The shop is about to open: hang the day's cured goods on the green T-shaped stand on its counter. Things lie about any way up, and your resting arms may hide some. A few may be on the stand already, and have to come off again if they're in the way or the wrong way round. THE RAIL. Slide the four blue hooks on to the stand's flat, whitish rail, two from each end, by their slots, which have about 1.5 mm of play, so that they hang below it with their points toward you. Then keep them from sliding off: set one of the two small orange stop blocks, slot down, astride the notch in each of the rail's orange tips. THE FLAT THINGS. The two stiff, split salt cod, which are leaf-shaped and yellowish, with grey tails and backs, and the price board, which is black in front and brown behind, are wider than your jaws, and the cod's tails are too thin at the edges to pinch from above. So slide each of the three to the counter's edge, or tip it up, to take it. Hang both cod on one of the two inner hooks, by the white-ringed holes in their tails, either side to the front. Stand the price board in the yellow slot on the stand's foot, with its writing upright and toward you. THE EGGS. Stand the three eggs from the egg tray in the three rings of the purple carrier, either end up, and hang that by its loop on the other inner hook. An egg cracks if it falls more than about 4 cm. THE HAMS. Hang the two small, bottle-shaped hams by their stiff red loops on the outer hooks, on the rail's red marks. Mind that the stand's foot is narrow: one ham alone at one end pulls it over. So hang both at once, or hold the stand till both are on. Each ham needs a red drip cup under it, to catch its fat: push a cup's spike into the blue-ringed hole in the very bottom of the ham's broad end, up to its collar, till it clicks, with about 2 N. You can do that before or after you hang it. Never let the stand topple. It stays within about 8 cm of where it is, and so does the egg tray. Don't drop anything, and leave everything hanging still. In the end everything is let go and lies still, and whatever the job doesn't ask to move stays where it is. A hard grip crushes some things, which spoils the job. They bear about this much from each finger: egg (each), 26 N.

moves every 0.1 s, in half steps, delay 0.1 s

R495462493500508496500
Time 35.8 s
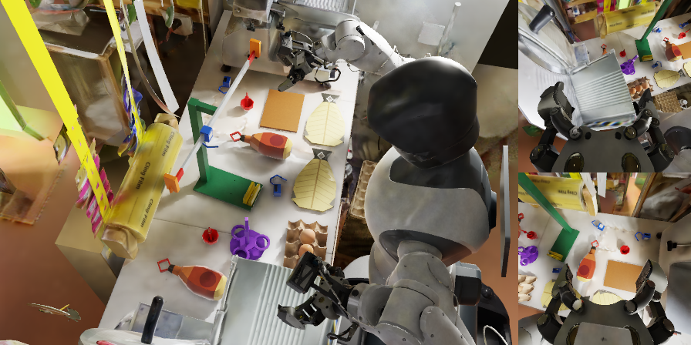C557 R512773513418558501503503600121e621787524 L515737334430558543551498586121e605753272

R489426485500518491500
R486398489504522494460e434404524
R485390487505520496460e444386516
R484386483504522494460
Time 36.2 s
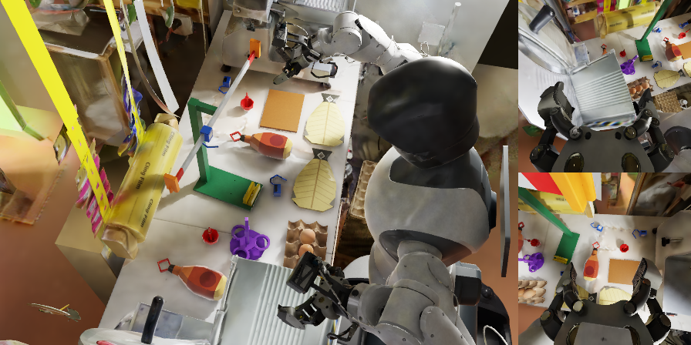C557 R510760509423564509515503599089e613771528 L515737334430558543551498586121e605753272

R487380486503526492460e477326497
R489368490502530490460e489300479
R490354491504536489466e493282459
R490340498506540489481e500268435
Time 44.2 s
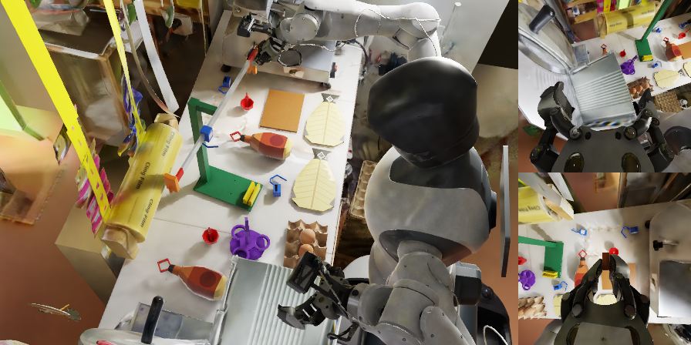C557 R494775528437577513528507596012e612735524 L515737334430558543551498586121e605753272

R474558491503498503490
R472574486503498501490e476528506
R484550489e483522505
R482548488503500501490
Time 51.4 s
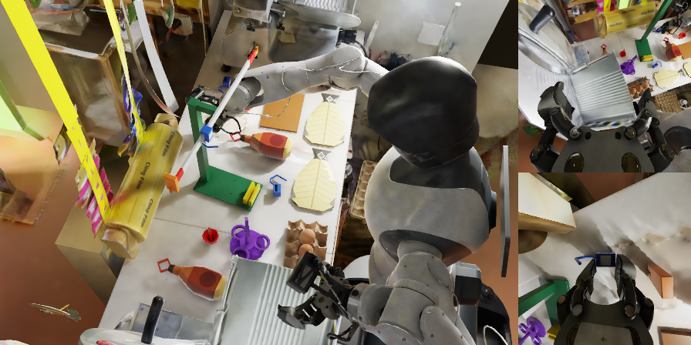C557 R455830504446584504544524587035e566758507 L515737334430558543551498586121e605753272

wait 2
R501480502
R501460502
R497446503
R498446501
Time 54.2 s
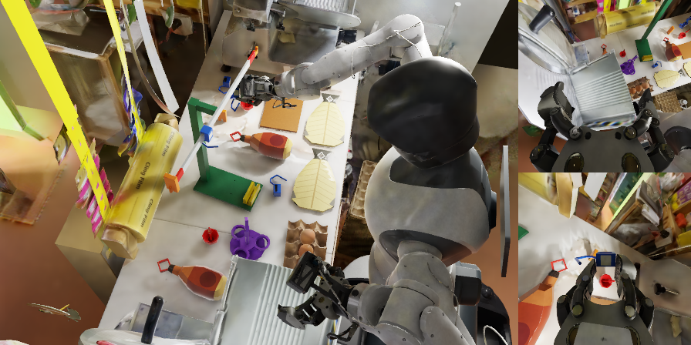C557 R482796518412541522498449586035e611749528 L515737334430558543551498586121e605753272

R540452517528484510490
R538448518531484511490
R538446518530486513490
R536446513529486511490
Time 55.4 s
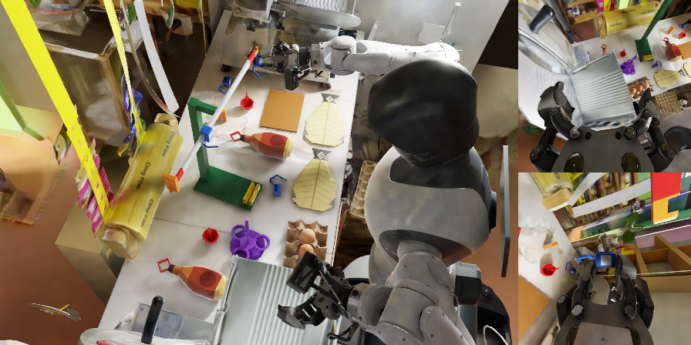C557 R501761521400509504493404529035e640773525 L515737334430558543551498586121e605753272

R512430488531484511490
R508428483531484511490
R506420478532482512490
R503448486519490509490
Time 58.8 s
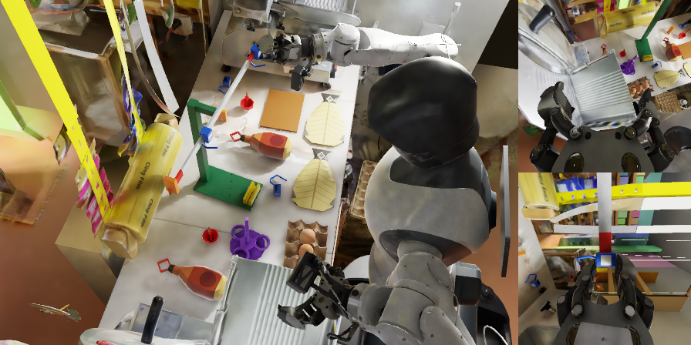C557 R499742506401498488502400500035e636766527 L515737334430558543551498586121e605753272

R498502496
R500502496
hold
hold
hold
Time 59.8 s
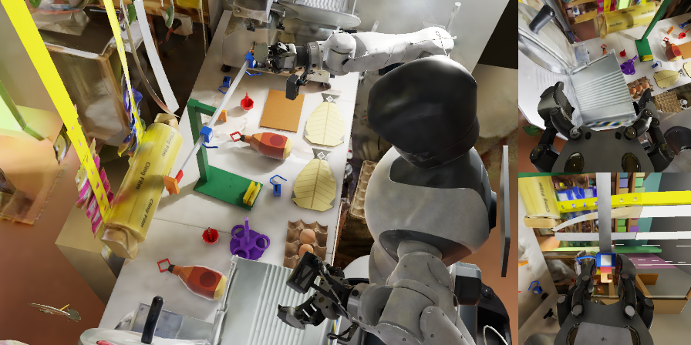C557 R494742496401498488502400501035e631759528 L515737334430558543551498586121e605753272

R471502428
R471502428
R471502428
R484500453
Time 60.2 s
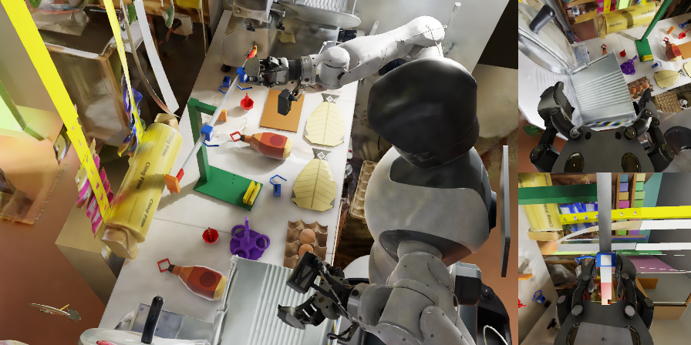C557 R488743483401498489502400501035e621750528 L515737334430558543551498586121e605753272

R486498458e464488498
R482498460e459488496
R483500455
R488500472
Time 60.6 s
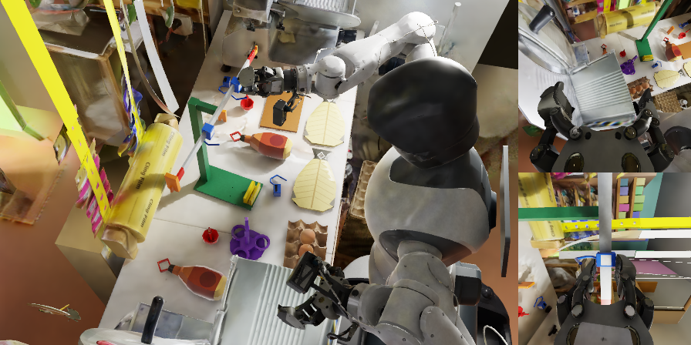C557 R485743474401498488502400501035e613746527 L515737334430558543551498586121e605753272

R490498478
R491498480
R491498480
R493498483
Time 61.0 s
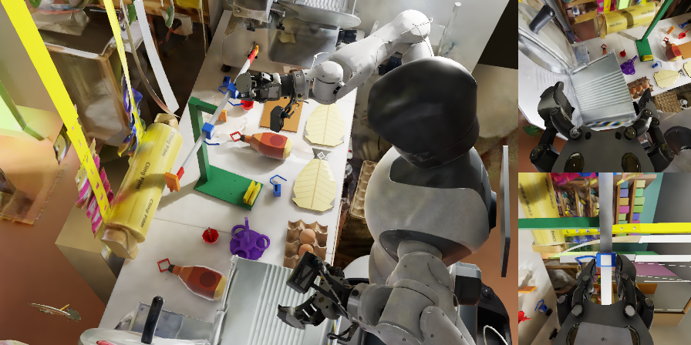C557 R483743469401498488502400500035e608743526 L515737334430558543551498586121e605753272

R493498488
R493498488
R493498490
R495498489
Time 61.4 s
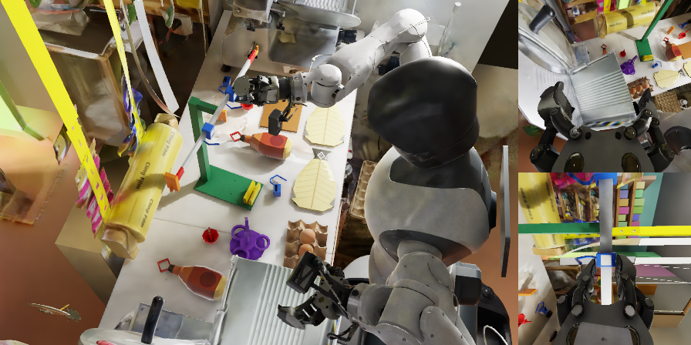C557 R482743467401498487502400500035e606741525 L515737334430558543551498586121e605753272

R496498491
R496498495
hold
R498498501500500500514
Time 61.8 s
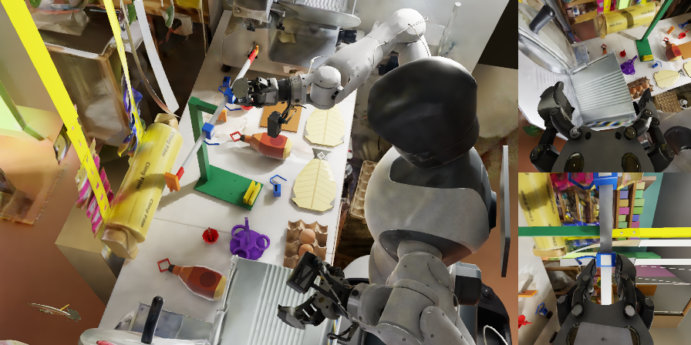C557 R481743466401498487502400500035e605741525 L515737334430558543551498586121e605753272

R500498500500502500512
R500498500500502500508
R499498498
hold
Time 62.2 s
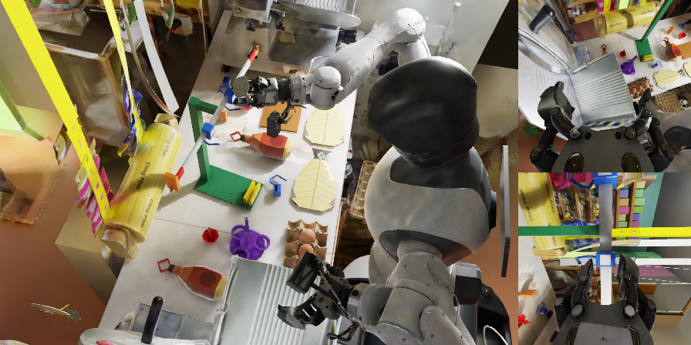C557 R481743466401498488502400500045e604740525 L515737334430558543551498586121e605753272

hold
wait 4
R501500502500500500475
R501500502500500500475
R500500500500500500485
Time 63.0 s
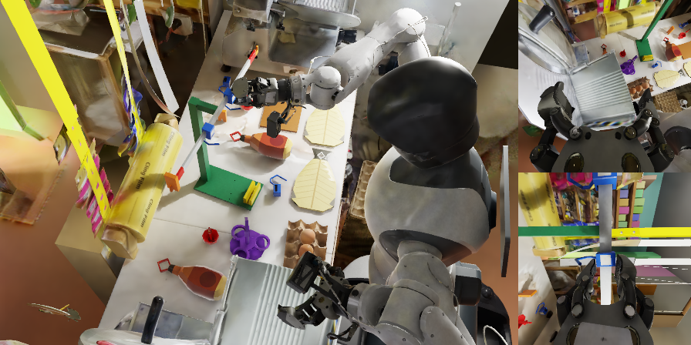C557 R481743466401498488502400500035e604740525 L515737334430558543551498586121e605753272

R500500500500500500486
R500500500500500500486
R500500500500500500486
R502500504
R504500509
R505500511
R505500511
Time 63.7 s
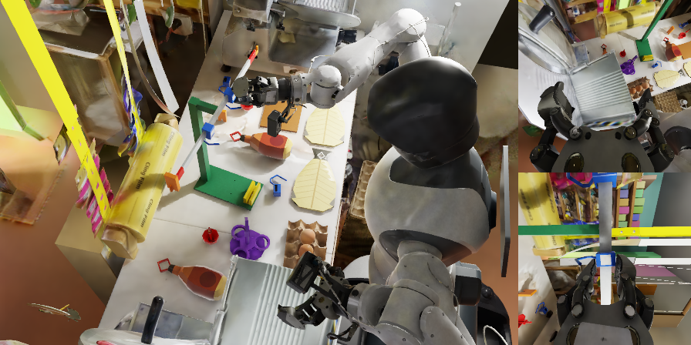C557 R482743467401498488502400500035e605741525 L515737334430558543551498586121e605753272

R503502507
R502502504
R501500502502500499514
R501500502502500499512
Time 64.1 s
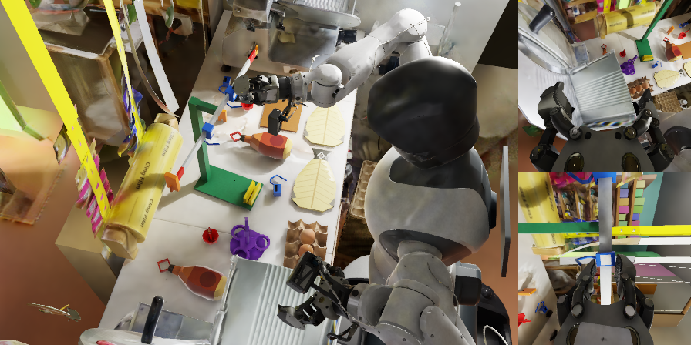C557 R482743468401498488502400500036e606742525 L515737334430558543551498586121e605753272

R501500502500500500509
hold
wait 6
R529506507498502501500
R558510512
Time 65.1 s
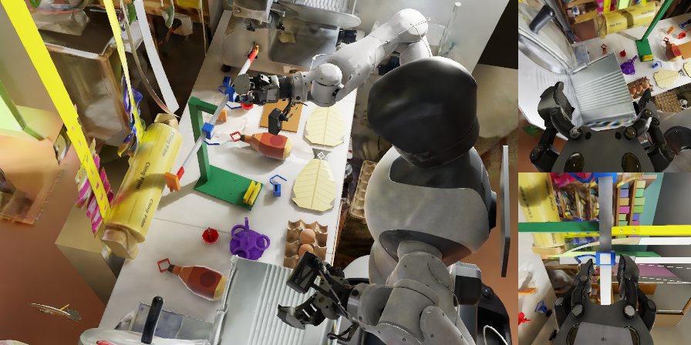C557 R483743468401498488502400500045e608742526 L515737334430558543551498586121e605753272

R553510512496502500500
R532524528487508499500
R518546542480514498500
R513558545479516496500
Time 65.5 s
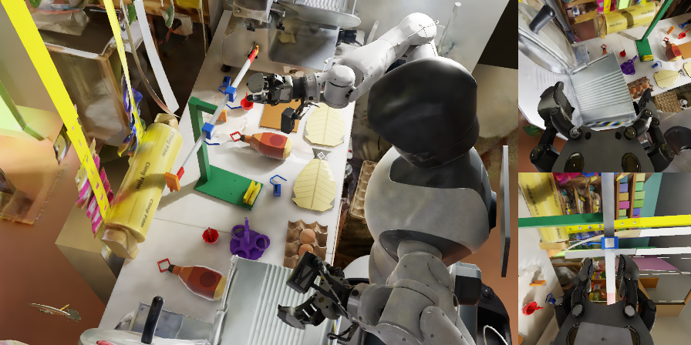C557 R492746473400497493502400506045e615748528 L515737334430558543551498586121e605753272

R509558542479516496500
R507560545478516494500
R504554540480512494500
R501552541478512494500
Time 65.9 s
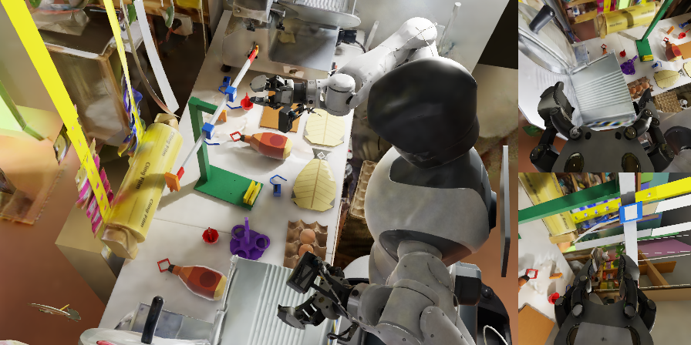C557 R493757482400499504502402521045e618752529 L515737334430558543551498586121e605753272

R498556546473514494500
R499550542479514492500
R495548544479514492540
R490550548473514494540e498518501
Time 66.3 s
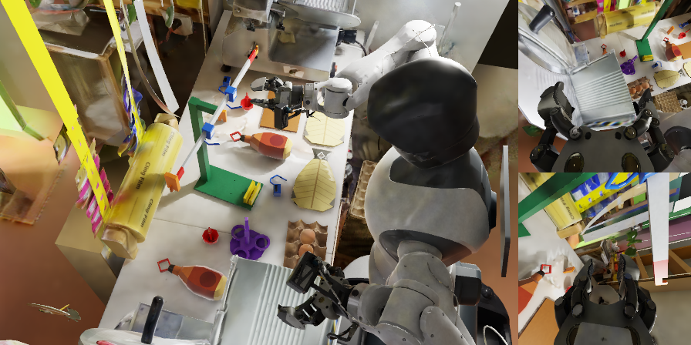C557 R493767491401505514501408539058e619755529 L515737334430558543551498586121e605753272

R492544541480510494536e498518501
R490542542479512492517
R486546548474516491507
R487534536480512494500
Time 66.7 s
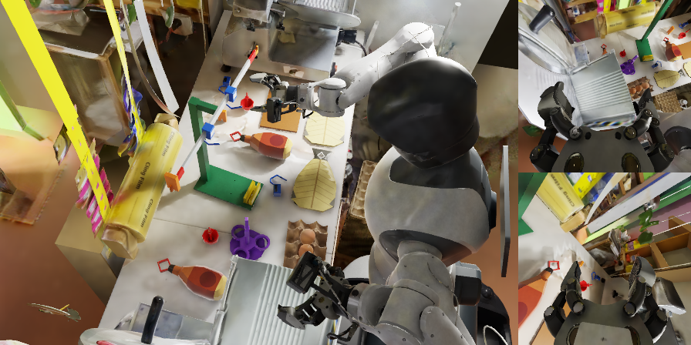C557 R491776499403513520500415553094e618757529 L515737334430558543551498586121e605753272

R485532535480510494500
R479538546475514493500
R484530538482512495500
R483530536482512493500
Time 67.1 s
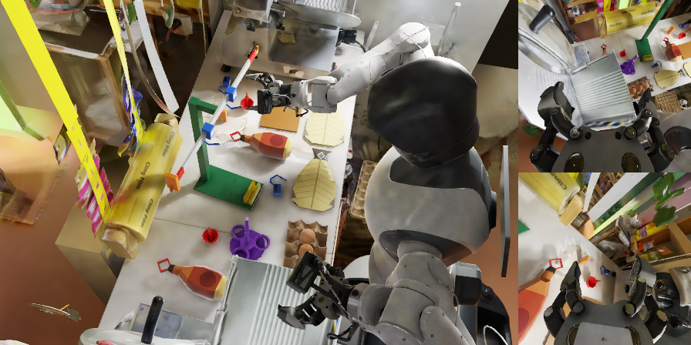C557 R488784507406522526501425566094e616757529 L515737334430558543551498586121e605753272

R476536545474516491500
R479526537482512495500
R478526536482512495500
R473536544476518491500
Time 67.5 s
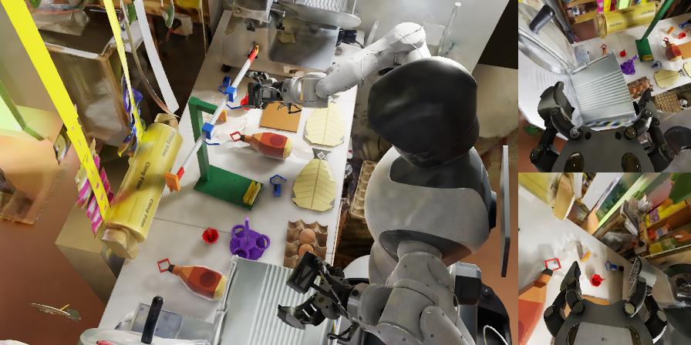C557 R484790515410531531504435576094e612757529 L515737334430558543551498586120e605753272

R479526537484514494500
R478524534482512495500e477510497
R473536544475518493500
R479526537482514495500
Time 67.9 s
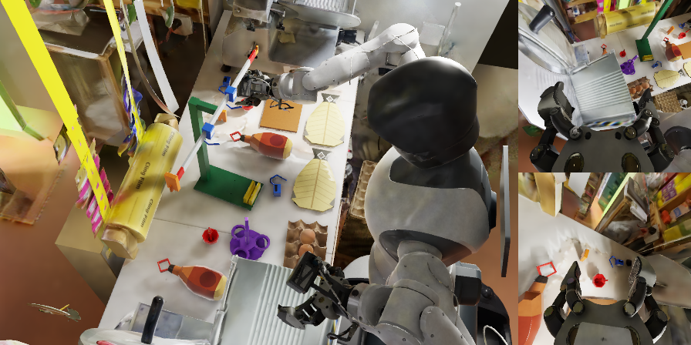C557 R480797523416541535509448585094e607757528 L515737334430558543551498586120e605753272

R478528536482514495500
R472532547476520495500
R479524537483516496500
R479526537483514496500
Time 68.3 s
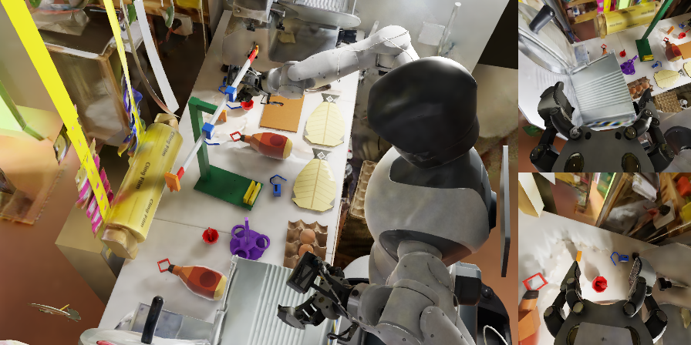C557 R476803532422550538518460590094e601759527 L515737334430558543551498586120e605753272

R476534545478518494500
R482526538482516495500
R481526537483514496500
R479536546476518495500
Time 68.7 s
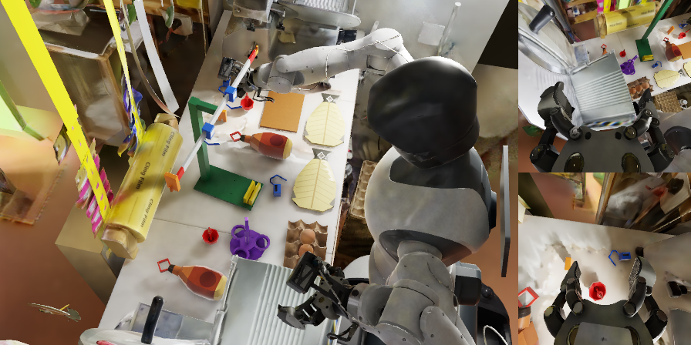C557 R472809540428558539527472592094e595760525 L515737334430558543551498586120e605753272

R485530541483516496500
R487528541483514496500
R485534541479514496500
R490530546481516497500
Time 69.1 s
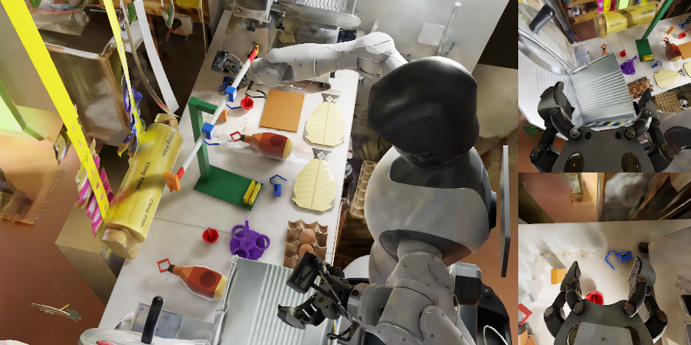C557 R469815549434565537536484592094e589762523 L515737334430558543551498586120e605753272

R493526534483512496500
R496522526488510497500
R496516521490508498500
R496514515491504500500
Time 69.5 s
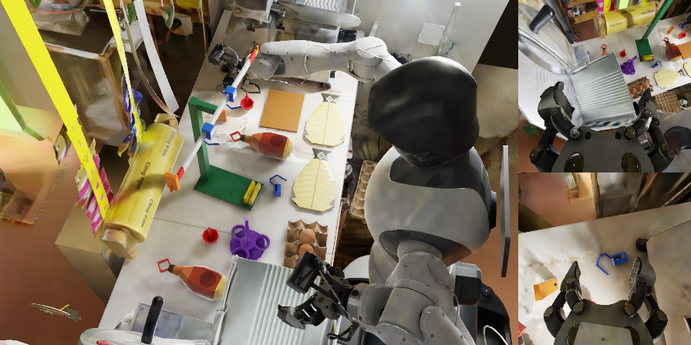C557 R468820556439571535543493590094e584764521 L515737334430558543551498586120e605753272

R497510514493504499500e489516494
R498510510495504498500
R496510506494504501500
R498510505494502501500
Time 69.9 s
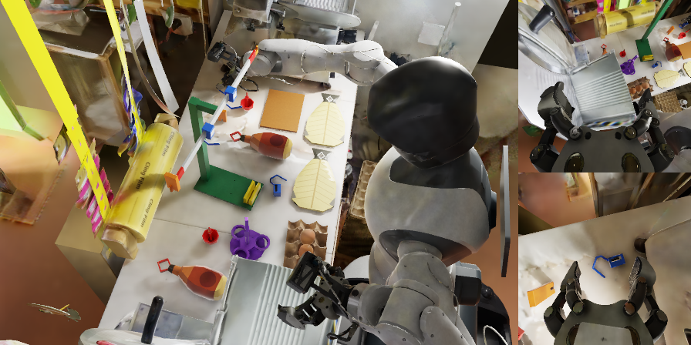C557 R467823559440573534546496589094e582766519 L515737334430558543551498586120e605753272

R499508507496502500500
R499508507495504498500
R497506503
hold
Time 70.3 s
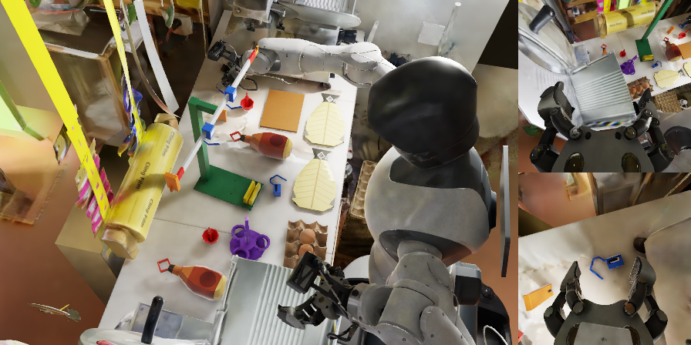C557 R468824561441574533547498588094e580766518 L515737334430558543551498586120e605753272

hold
hold
hold
hold
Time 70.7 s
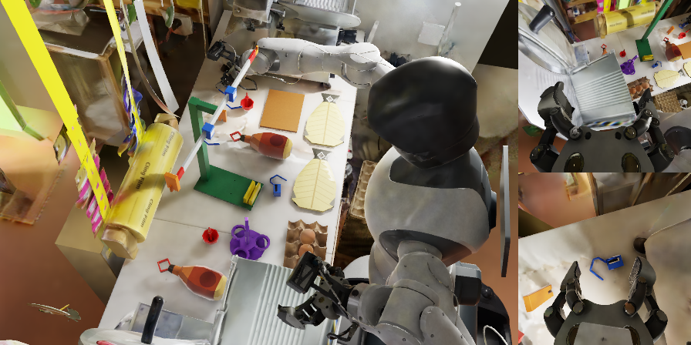C557 R467824561441574533547499588094e579767517 L515737334430558543551498586120e605753272

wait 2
R489516505
R478532510
R475536509
R477532508
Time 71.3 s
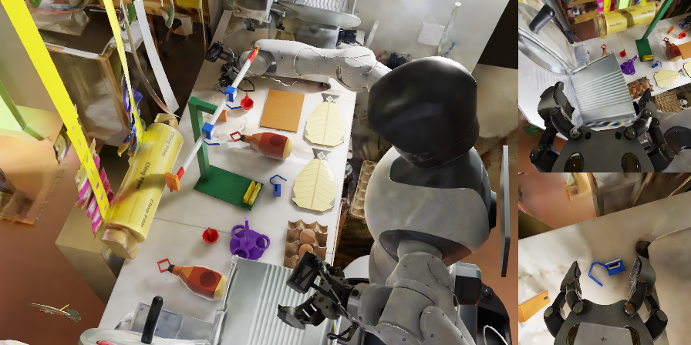C557 R465828562441574532547499588094e575768514 L515737334430558543551498586120e605753272

R481524506
R485520506
R490510498
R496502491
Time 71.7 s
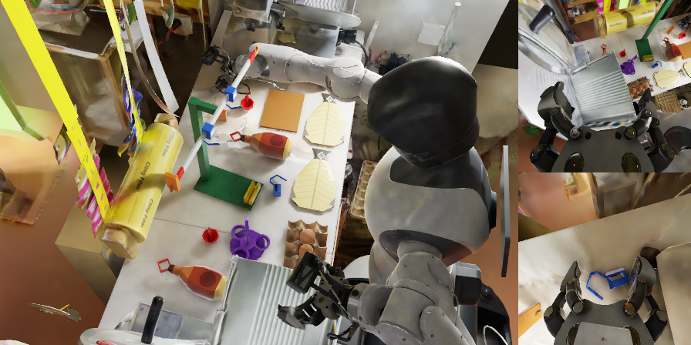C557 R461832564441574532547499588094e568771508 L515737334430558543551498586120e605753272

R496498486
R497498488
R497496484
R498496479
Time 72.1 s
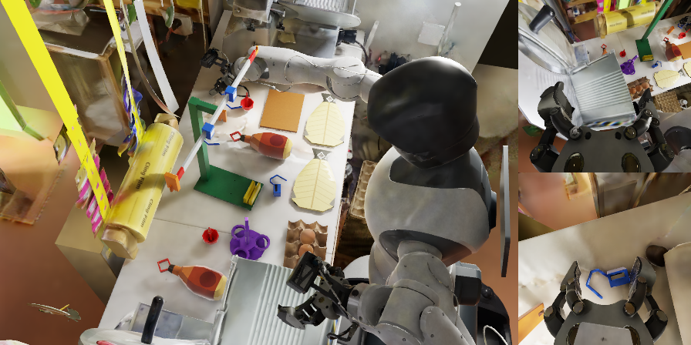C557 R461833561442575532548499588094e569771508 L515737334430558543551498586120e605753272

R497496477
R497498477
R497498477
R497496477
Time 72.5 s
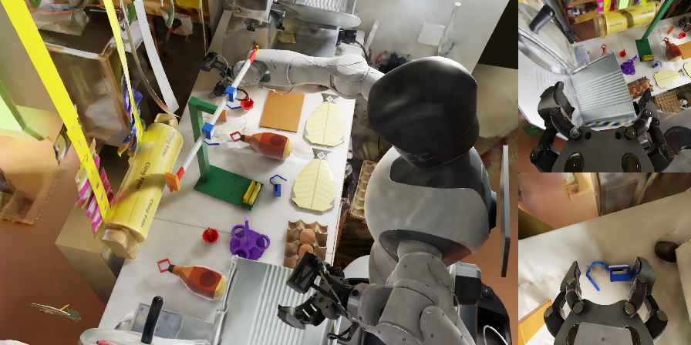C557 R460833556442574532548499588094e571771511 L515737334430558543551498586120e605753272

R498496479
R498496479
R506474489
R513452499
